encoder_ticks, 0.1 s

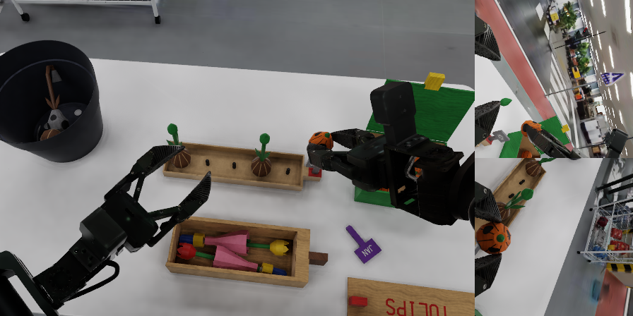R joints -45 -61 51 -114 -83 43 -15, 513 -143 169, 56 47 -68, 56 -82 -10, 42. L joints 15 47 -22 -136 15 14 7, 424 69 232, 81 -56 -14, -58 -77 -28, 54. Camera 151 -25 831, 43 4 -90, 10 -100 0
1541,1359,2626,746,1108,2542,1880,42,2217,2587,1793,497,2222,2205,2129,54

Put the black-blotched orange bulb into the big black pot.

1543,1407,2622,695,1064,2535,1801,0,2217,2586,1793,497,2222,2205,2129,55
